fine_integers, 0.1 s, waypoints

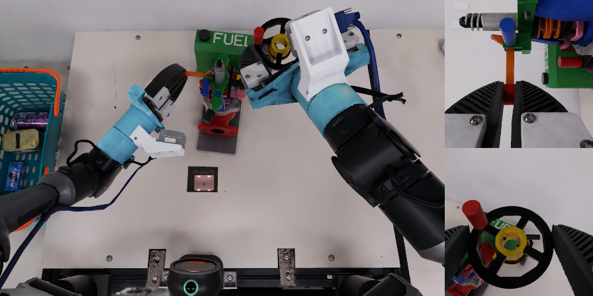R 392 -102 303, 86 27 -43, 35 -93 13, 81. L 406 71 186, 80 -60 0, 0 1 -100, 11. Camera 106 -15 709, 28 1 -96, 0 -100 -1
39241,-10209,30261,-25237,-5681,-16274,8148,40598,7098,18586,-8289,16676,-16586,1077

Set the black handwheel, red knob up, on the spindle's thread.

39762,-5120,29954,-25212,-6582,-14762,3991,40621,7145,18652,-8302,16687,-16590,0
